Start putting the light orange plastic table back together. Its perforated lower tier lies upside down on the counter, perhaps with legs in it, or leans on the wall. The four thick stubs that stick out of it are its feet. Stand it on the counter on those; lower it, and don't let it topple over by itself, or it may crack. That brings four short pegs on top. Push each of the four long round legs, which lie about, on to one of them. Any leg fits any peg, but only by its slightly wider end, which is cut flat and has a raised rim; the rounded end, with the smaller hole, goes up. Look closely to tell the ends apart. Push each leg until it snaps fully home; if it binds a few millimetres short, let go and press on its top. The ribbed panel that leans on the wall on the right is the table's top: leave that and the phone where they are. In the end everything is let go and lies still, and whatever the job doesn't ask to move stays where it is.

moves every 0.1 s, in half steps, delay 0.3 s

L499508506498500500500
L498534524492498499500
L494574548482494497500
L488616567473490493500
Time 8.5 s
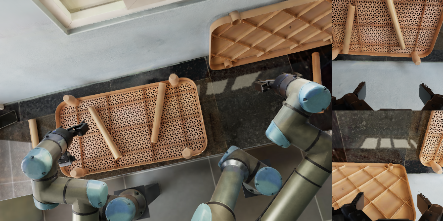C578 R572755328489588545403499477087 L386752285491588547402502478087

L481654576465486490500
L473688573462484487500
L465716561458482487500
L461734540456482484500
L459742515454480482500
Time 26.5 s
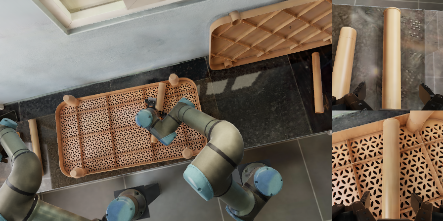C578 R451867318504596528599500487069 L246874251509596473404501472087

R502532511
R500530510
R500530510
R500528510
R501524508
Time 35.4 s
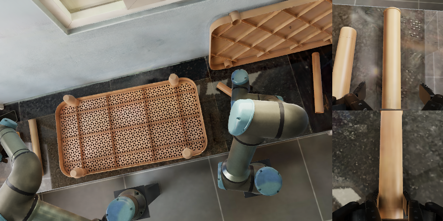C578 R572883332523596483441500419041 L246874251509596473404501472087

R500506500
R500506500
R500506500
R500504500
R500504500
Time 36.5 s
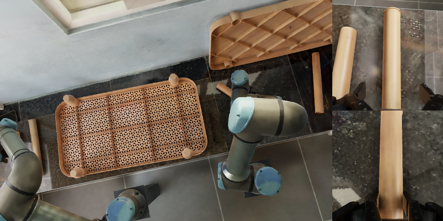C578 R572884332523596483441500419041 L246874251509596473404501472087

R493468507500500500527
R491468507500500500515
R491466507
R491466507
R491466507
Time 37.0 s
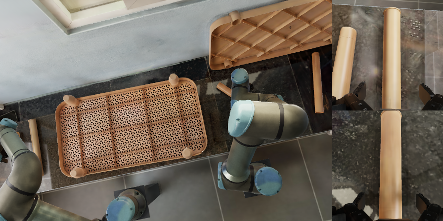C578 R571881333523596483441499419085 L246874251509596473404501472087

R491470507
R495482505
R497492504
hold
hold
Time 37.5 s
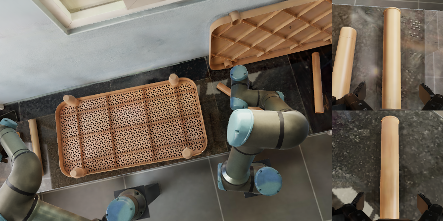C578 R569874334523596483441499419086 L246874251509596473404501472087

hold
L505498509500498502500
L514488535501494506500
L530476572504490513500
L547462605507486517500
L566454633510482522500
L586444651512476524500
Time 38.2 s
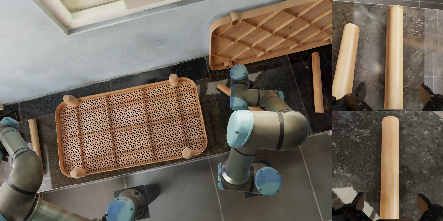C578 R569873334523596483441499419086 L248873255507596473405498470087

L604440660518474525500
L620436661522472524500
L636436655525472522500
L644436644525472519500
L646440629528474515500
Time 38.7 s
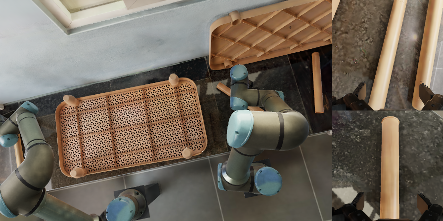C578 R569873334523596483441499419086 L266861287493598483413486453087

L641444610529476511500
L631452589525478508500
L612460568522482504500
L585470547516486503500
L552482527510492500500
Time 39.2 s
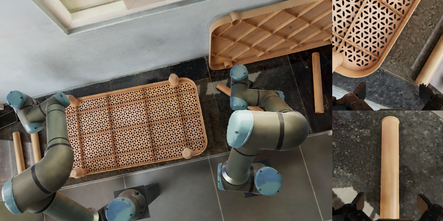C578 R569873334523596483441499419086 L302846320481598503428488431087

L523492510504496501500
L506500501
hold
hold
hold
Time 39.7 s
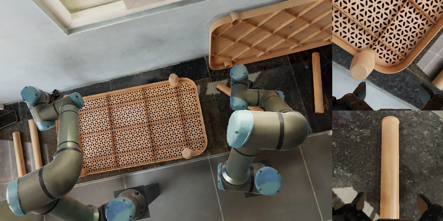C578 R569873334523596483441499419086 L313842326480597509433493426087

L532506514504496499500
L593516538513492496500
L618520547515490494500
L576512529509494495500
L523502508
hold
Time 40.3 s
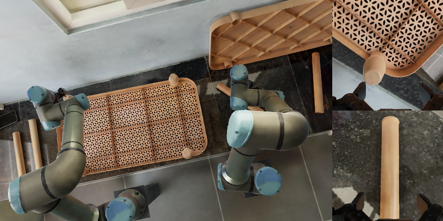C578 R569873334523596483441499419086 L323844330481597513435497424087

hold
hold
R481496515504500501500
R425484556515502507500
R344464603528504517500
R263442628536506528500
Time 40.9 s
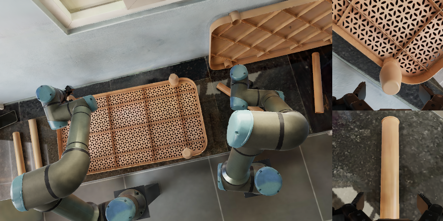C578 R569873335523596483441500419086 L329845333482597515437500423087

R201420619536506537500
R296444566522502526500
R286436540518502527500
R267424519515500533500
R298434516513500529500
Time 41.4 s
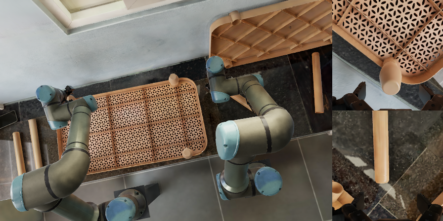C578 R519859359502600507437507422086 L329845332482597515437500423087

R349448494506500523500
R398464493504500515500
R416472492502500511500
R482498497
R502504498
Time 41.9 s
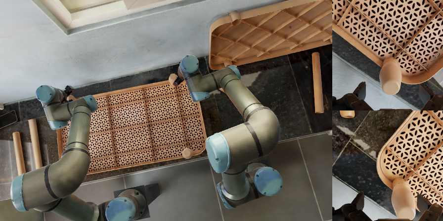C578 R483847361484598515436501423086 L329845332482597515437500423087

hold
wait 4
R498514502 L497512504
R498526502 L495524505
R495532503 L493534507
R496532501 L493534505
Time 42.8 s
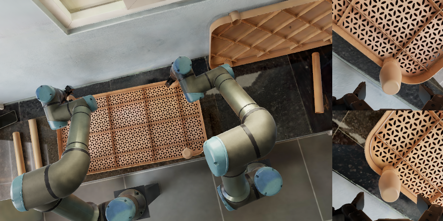C578 R476845360482597515436500423086 L329845333482597515437500423087

R493532503 L493534505
R494532501 L493534505
R494530501 L493534505500502500500
R495530503 L493534505
R495530505 L493534505
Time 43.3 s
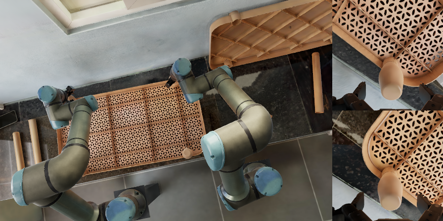C578 R475853361482597515436500423086 L328852334482597515437500423087

R493532505 L495536505
R491530507 L495536505
R491532507 L495536503
R493530507 L493534503
R493532505 L493536503
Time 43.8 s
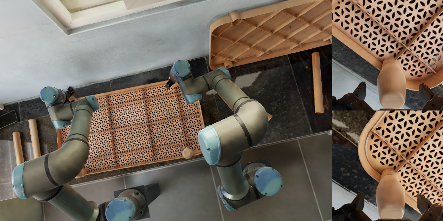C578 R474860361482597515436500423086 L326859335482597516436500423087

R493528505 L493534505
R495518503500502500460 L497522504500500500460
R497506504500502502460 L500510502500500500460
R498500502500500502460 L500504498500500500460
R498498502502500500460 L500504498500500500460
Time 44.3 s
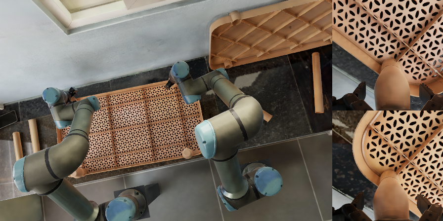C578 R473866362482597515436500423085 L325866336482597516436500423085

R500500500500500500460 L500504498500500500460
R500500500500500500460 L500504498500500500460
R500500500500500500460 L500504498498500500460
L500504498
L500504498
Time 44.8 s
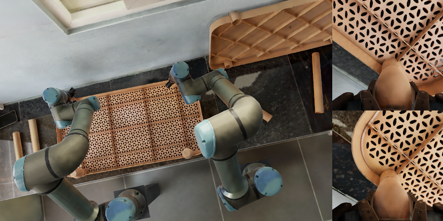C578 R473866363482597515436500423056 L325866337482597516436501423056

L500504498
L500504498
R500488500502500498490 L501492496500500498490
R500476500503500496490 L503480496503500496490
R500466500503498494490 L503470496
R500464502 L502466498503500494490
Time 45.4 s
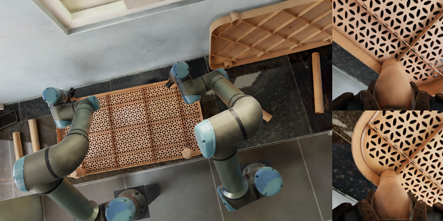C578 R473866362482597515436500423056 L325866336482597516436500423056

R500462500503498496490 L500466498503498494490
R500460500505500497490 L500464498505498495490
R500462500505500495490 L500464500505498497490
R498468500 L500468500
R500470500503500496490 L500470498503500494490
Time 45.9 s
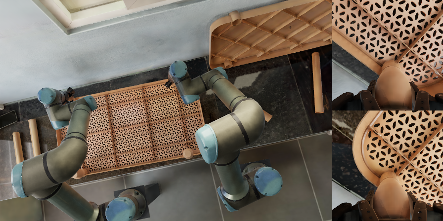C578 R474860362485597517436504423056 L326860335486598517436504423056

R498466500503500496490 L500468498503500494490
R498462498503500494490 L501464496505500495490
R500462498503500494490 L500462498505500497490
R500462498503500494490 L501464496505500495490
R500464498503500494490 L503466496503500494490
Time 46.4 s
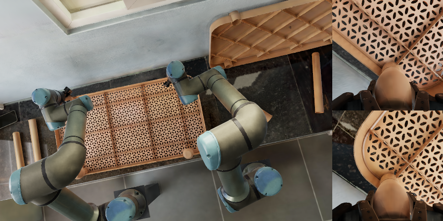C578 R474852362490598519436509423056 L326852335490598520437509423056

R500462498505500495490 L503464496503500494490
R500468498 L500468498
R498468498503500496490 L501468496503500494490
R499468494503500496490 L501468496505500495490
R499462494503500494490 L501464494505500495490
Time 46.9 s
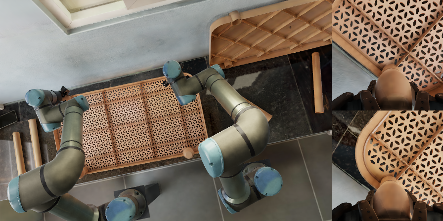C578 R475845361494597522437514424057 L327845333494597522437513423056

R501464494505500495490 L503464496505500495490
R501466494503500494490 L503466492503500494490
R501464496505500495490 L503464494505500495490
R501464494503500494490 L503464494505500495490
R499468496 L501468496505500495490
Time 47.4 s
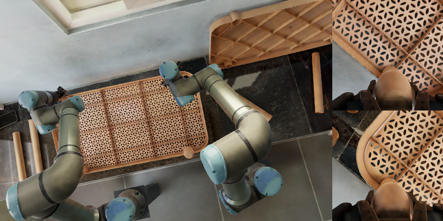C578 R475839360498597524437518424057 L327839332498597524438517424056

R501470494503500496490 L503470494503502494490
R501468492503500494490 L503468494503502494490
R502464490503502494490 L504464490505502495490
R501464492503502494490 L504464490505500495490
R500466490503502494490 L504466490505500495490
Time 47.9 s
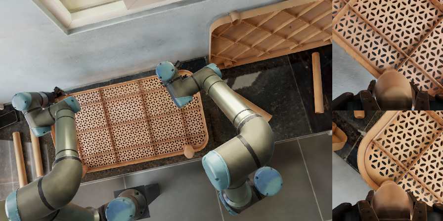C578 R476832359502596526438522425057 L328832330502596526438522425057

R501466492505500495490 L504468489503500492490
R502464490505500495490 L504466490503502492490
R501470492 L503470492503502494490
R502472490503502494490 L503470492505502497490
R500470490503502494490 L504468490505502495490
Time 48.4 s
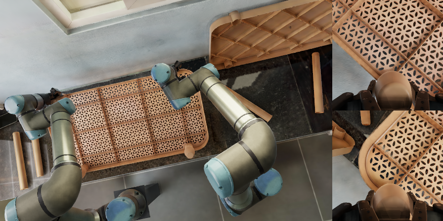C578 R477824356508595529438528426057 L329825327508595529439528426057

R502466488503502494490 L504466487505502495490
R502466488503502494490 L506468487505502493490
R502466488505502495490 L506466489505502495490
R502466488505502495490 L504468487503502492490
R502466488505502495490 L506468487503502492490
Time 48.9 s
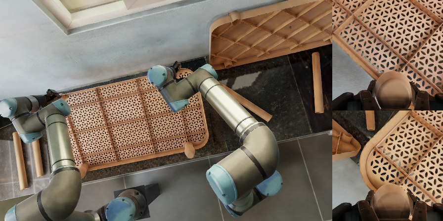C578 R477819354512594531439532428057 L330819325512594531439532428057

R502472490 L504472490505502495490
R502472488503502494490 L504472489505502495490
R502472486503502494490 L506470487505502495490
R503468484503502492490 L507468485505502493490
R502466486505502495490 L506468487505504495490
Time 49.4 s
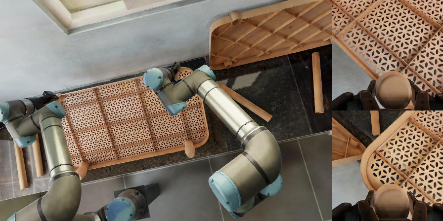C578 R478812351517593533439537430057 L331812322518593534439537430057

R502468486503502494490 L507470485505504493490
R502468486505504495490 L507468485505504495490
R502468486505504495490 L507468485505504493490
R502472486505504497490 L506470489503502494490
R502472486503502496490 L506472487505504495490
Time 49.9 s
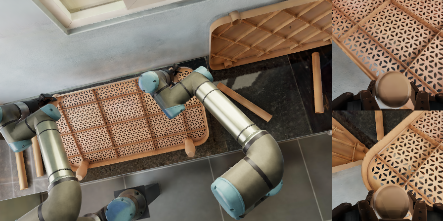C578 R480806348524590535440542432057 L332806317523590536440542432057

R503472484503504494490 L507472485505504495490
R503470482505504495490 L505470481505506493490
R503470482505506495490 L507472481505506493490
R503470482505506495490 L507470483505506493490
R503470482505506493490 L507470483505504493490
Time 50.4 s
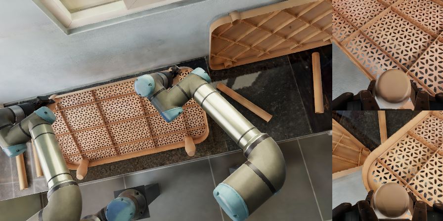C578 R481800345529588537440547436057 L333800314529588537440547436057

R505470483505504495490 L507470483505504493490
R503474484505504495490 L507474485505504495490
R503476482503504496490 L507476483505506495490
R503476480505506495490 L507476481505508495490
R506474479505508495490 L508474479507508495490
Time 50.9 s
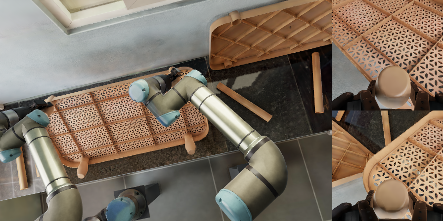C578 R482795341535585539440552440057 L334795310534585539440552439057

R506472479505508495490 L508472479507508495490
R505474481505508495490 L508472479505508493490
R506474479505508495490 L508474477505508493490
R504474478505508495490 L508474479505508493490
R505476483505506497490 L507478483505506495490
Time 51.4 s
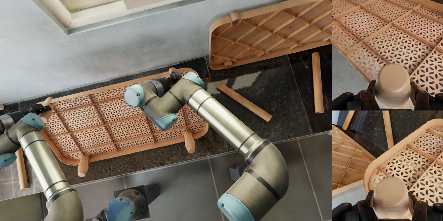C578 R483790336541582540439557445057 L336790304541582540439557445057

R502484490 L504486490
R501490496 L502492498
R498496498
R498496498
hold
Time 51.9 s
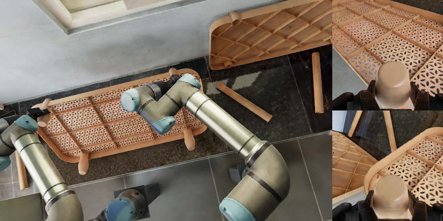C578 R484786333545580540439561449057 L337786301546579540439561449057

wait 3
R500488500504502501490 L502486500506500501490
R500476498510502500490 L502474500510502502490
R500468498512504500490 L502466500514504500490
R500470498512504500490 L502466498512504500490
R500472498512504500490 L502464498512504500490
R500478498510502502490 L502472500510504500490
R501476496518506501490 L502474498518508501490
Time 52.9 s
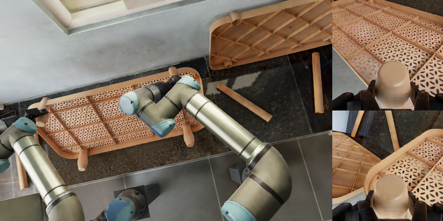C578 R484782332546577544438563454057 L337782301546577544438563454057

R503474494528510503490 L505472497530510503490
R503478496524508502490 L505476497524508502490
R503484496524508504490 L505484495524508502490
R501490494528510505490 L503486494528510503490
R503486494539514507490 L505486493539514507490
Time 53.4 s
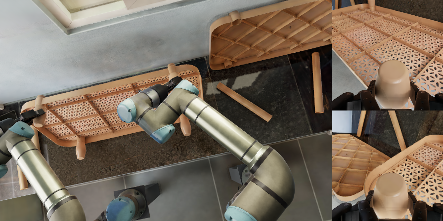C578 R485776331548570554435569469057 L338775300547570554434569469057

R503488494537514508490 L505486493539514509490
R505492493535514508490 L506492491535514510490
R503494492531512509490 L503494492531512509490
R503496496525510506490 L503496494523510506490
R502496498521508508490 L503496494521508506490
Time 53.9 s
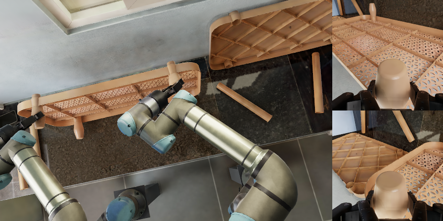C578 R485774330550557565429570493056 L338773298550557565429570493056

R502496498521508508490 L503498494519508505490
R503500496519506507490 L503500494521508508490
R503498496517506505490 L503500496517506507490
R503498496515506505490 L503500496515506507490
R502498498517506505490 L501500496515506505490
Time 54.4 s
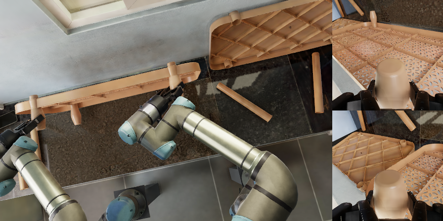C578 R486773329551549570426566508056 L339772297552548570426567509056

R502500498517506507490 L501500496517506507490
R502502498517506507490 L501502496517506507490
R502500498513504504490 L501502496513504506490
R500500498511504504490 L501502496513504504490
R502502498513504504490 L501502496513504504490
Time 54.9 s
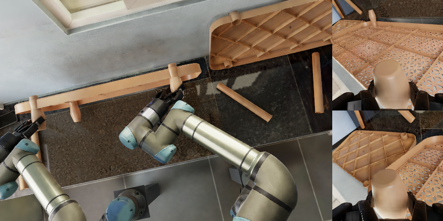C578 R486773328552542574423561520056 L339772296553542574423561521056

R502502498515506507490 L501500496515504507490
R502502498517506507490 L503502496515504507490
R502502500513504506490 L503502496513504506490
R502500500508502503490 L500502498509504506490
hold
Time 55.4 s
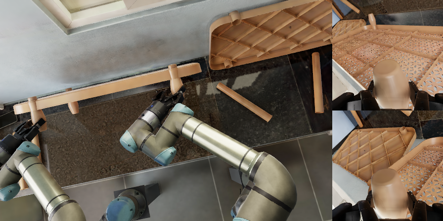C578 R486773327554536576421553530056 L340772295554536577421554530056

hold
hold
hold
R500508498 L501510496
R501518494 L502520490
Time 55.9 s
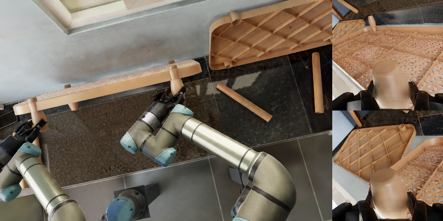C578 R487773326554535577420551532056 L340772295554534577421551533056

R502528490 L502530486
R502530490 L503530484
R504530490 L503532484
R504530490 L503532484
R504530489 L504532487
R502528490 L502528486
